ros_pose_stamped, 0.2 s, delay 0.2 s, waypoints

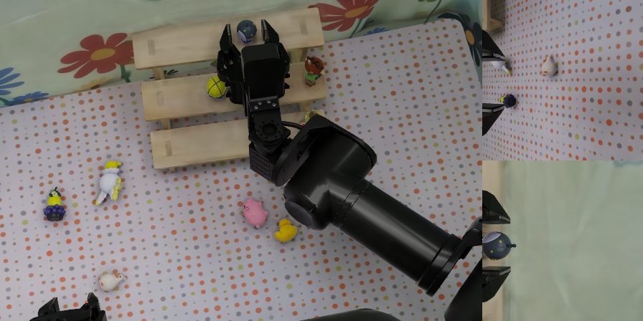R 604 -50 202, 96 -1 -30, -2 -100 -1, 47. L 243 265 161, 48 0 -88, 2 100 1, 46. Camera 155 35 1196, 24 -4 -97, -17 -99 0
right_pose: {position: {x: 0.6045, y: -0.0499, z: 0.2023}, orientation: {x: 0.805, y: -0.011, z: 0.593, w: 0.001}}
right_gripper: {position: 0.0467}
left_pose: {position: {x: 0.2428, y: 0.2650, z: 0.1612}, orientation: {x: 0.008, y: 0.969, z: 0.001, w: 0.248}}
left_gripper: {position: 0.0459}

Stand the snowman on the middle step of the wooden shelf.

right_pose: {position: {x: 0.5653, y: -0.0557, z: 0.2120}, orientation: {x: 0.807, y: -0.007, z: 0.591, w: 0.003}}
right_gripper: {position: 0.0478}
left_pose: {position: {x: 0.2428, y: 0.2650, z: 0.1614}, orientation: {x: 0.011, y: 0.969, z: 0.000, w: 0.248}}
left_gripper: {position: 0.0473}
